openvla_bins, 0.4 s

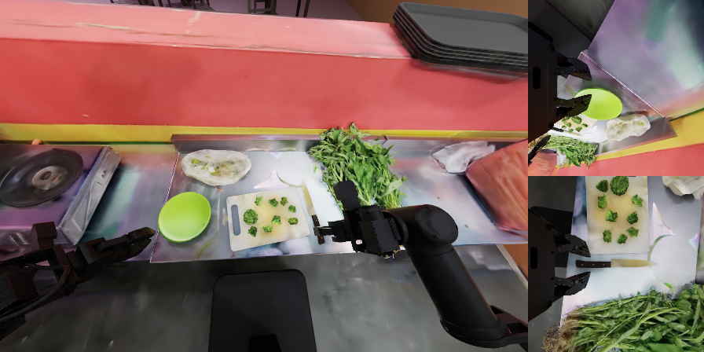R 216 192 577, -9 31 95, 99 -11 13, 39. L -360 197 510, 34 -1 94, 59 -78 -23, 36. Camera 640, 6 -49 -87

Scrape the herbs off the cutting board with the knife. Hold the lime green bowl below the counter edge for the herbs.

127 128 134 128 128 128 103 130 128 133 128 128 128 96
